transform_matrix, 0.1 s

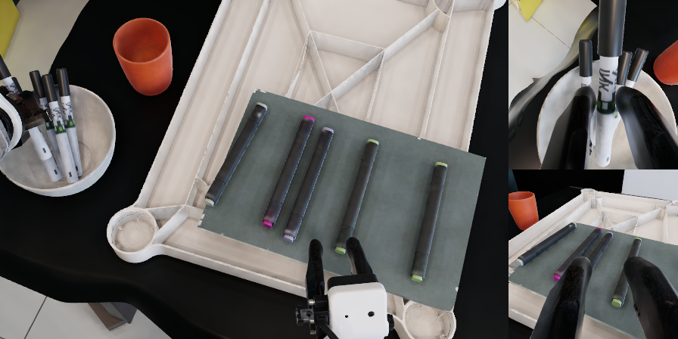R 296 -3 138, 79 59 -19, 60 -80 0, 22. L 259 387 117, 55 41 -73, 75 -63 20, 13. Camera 92 -40 733, 36 23 -90, 54 -84 0
right matrix: 0.152 0.596 0.788 0.296 0.112 -0.803 0.586 -0.003 0.982 0.000 -0.189 0.138; gripper: 0.022
left matrix: 0.379 0.748 0.545 0.259 0.659 -0.631 0.408 0.387 0.649 0.205 -0.732 0.117; gripper: 0.013

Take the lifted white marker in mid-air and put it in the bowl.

right matrix: 0.150 0.596 0.789 0.296 0.113 -0.803 0.585 -0.003 0.982 0.002 -0.188 0.138
left matrix: 0.377 0.748 0.546 0.260 0.660 -0.631 0.409 0.387 0.650 0.206 -0.731 0.098; gripper: 0.000
